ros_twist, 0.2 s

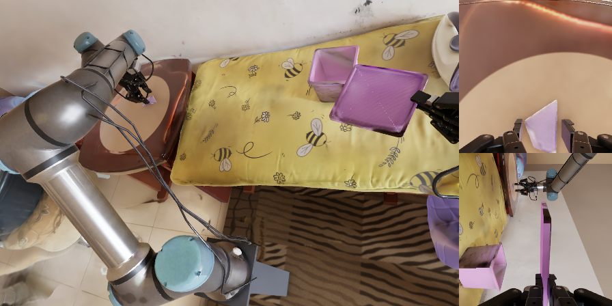R 360 -46 194, 62 79 -1, 1 0 100, 9. L 578 872 27, 0 0 -100, -98 -18 0, 50. Camera 6 2 729, 36 48 -80, 21 -88 -44

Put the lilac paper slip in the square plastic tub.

right_twist: {linear: {x: 0.000, y: 0.000, z: 0.000}, angular: {x: 0.00, y: 0.00, z: 0.00}}
right_gripper: {position: 0.000}
left_twist: {linear: {x: 0.002, y: 0.000, z: -0.019}, angular: {x: 0.00, y: 0.00, z: 0.00}}
left_gripper: {position: 0.051}
